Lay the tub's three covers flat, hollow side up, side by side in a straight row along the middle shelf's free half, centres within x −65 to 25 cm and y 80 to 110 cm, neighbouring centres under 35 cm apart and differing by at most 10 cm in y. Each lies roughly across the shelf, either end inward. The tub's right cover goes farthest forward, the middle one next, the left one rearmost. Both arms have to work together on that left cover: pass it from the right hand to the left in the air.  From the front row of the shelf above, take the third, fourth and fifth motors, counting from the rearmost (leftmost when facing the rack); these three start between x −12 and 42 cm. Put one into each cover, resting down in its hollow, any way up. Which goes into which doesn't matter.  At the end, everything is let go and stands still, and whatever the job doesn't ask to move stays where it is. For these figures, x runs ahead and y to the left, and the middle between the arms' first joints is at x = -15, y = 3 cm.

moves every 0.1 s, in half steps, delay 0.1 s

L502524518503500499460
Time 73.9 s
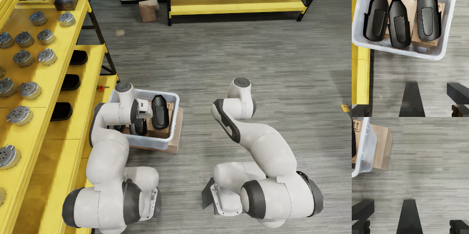C561 R567738386501600499600499503078e571652271 L441738381499600499600501504079e447651267

L504548538506500500460
L506570552506498500470
L507590559504498500492
L510600562503498499506
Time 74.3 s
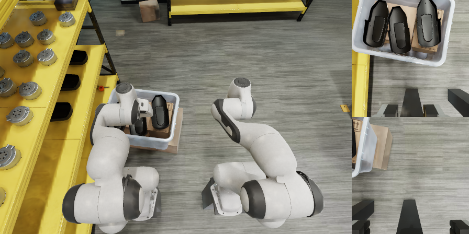C561 R567738386501600499600499503078e571652271 L441743386498600505600501504028e447649273

L512600563502498501500
L514600563503496499500
L516596564503496499500
L515592566504496500500
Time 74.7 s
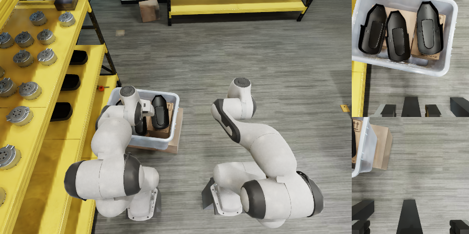C561 R567738386501600499600499503078e571652271 L441756395498600509600501505028e446645289

L516590569504496500500
L515590570504498500500
L513592572504498500500
L512594573504498500500
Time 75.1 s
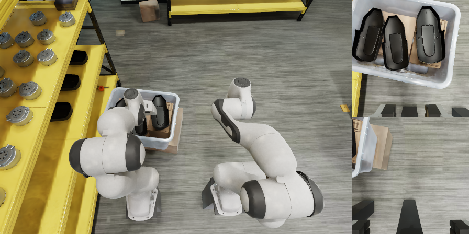C561 R567738386501600499600499503078e571652271 L443767404499599514600501506028e446645306

L510596573504498501500
L510596573504498501500
L510596573506498500500
L510596573506498500500
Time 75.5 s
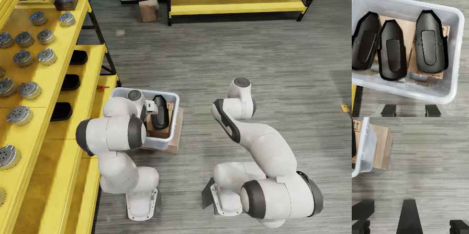C561 R567738386501600499600499503078e571652271 L444778413498598518600501507028e445648324

L510596573506498500500
L508596572506498500500
L508596574506498500500
L506596571508498501500
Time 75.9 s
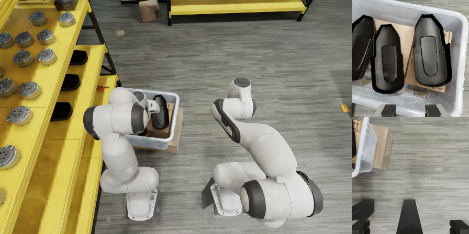C561 R567738386501600499600499503078e571652271 L445790422499597522600500508028e445655340

L506598571507498503500
L506598571507498503500
L505594569507498503500
L503574553506500502500
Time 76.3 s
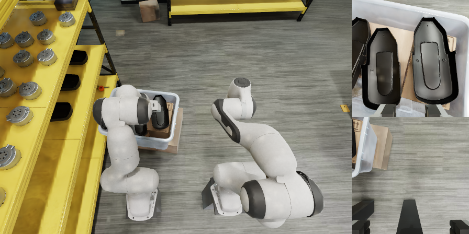C561 R567738386501600499600499503078e571652271 L446801431498596526600500509028e446664353

L501566548506500502500
L499554540
L501548537506498502500
L502544533
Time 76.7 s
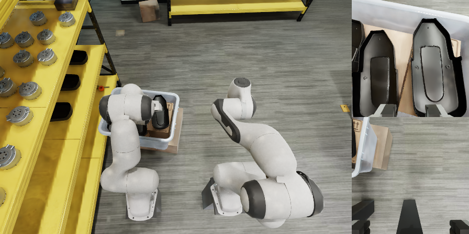C561 R567738386501600499600499503078e571652271 L447808437498596529600500509028e448672361

L502540529
L501538524504498501500
L500534522
L499532519
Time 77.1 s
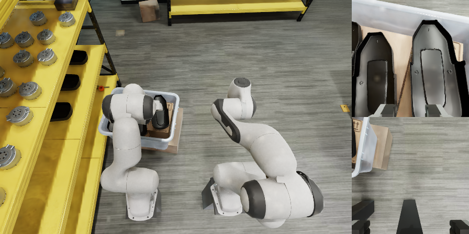C561 R567738386501600499600499503078e571652271 L447812440498595530600500509028e448675364

L499532519
L502530518504498501500
L500526515
L500522511
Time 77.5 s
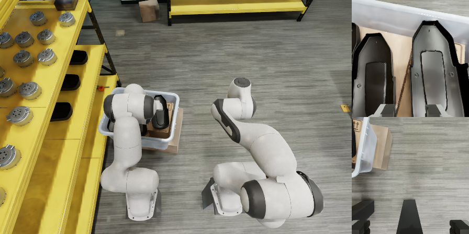C561 R567738386501600499600499503078e571652271 L447814441498595531600500509028e449678365

L500518506
L500516506
L498514506
L500514504
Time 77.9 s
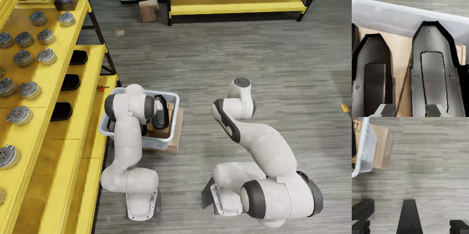C561 R567738386501600499600499503078e571652271 L447815442497595531600500509028e449679366

L501510503
L499506502
hold
hold
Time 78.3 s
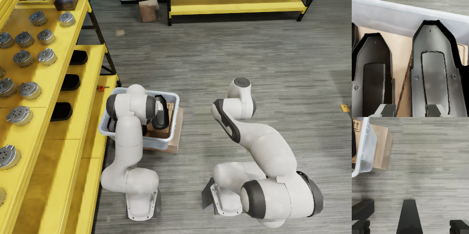C561 R567738386501600499600499503078e571652271 L447817442497595532600500510028e450680367

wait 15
L500526504
L501556513
L501578520503500499500
L502604529
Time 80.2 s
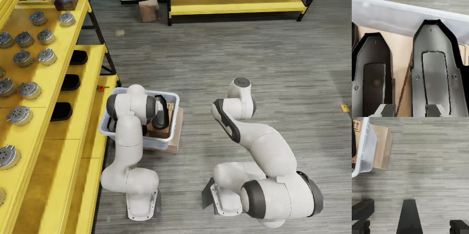C561 R567738386501600499600499503078e571652271 L447819442497595531600500510028e450683369

L502618533
L502618533504498500500
L501594530
L501580526
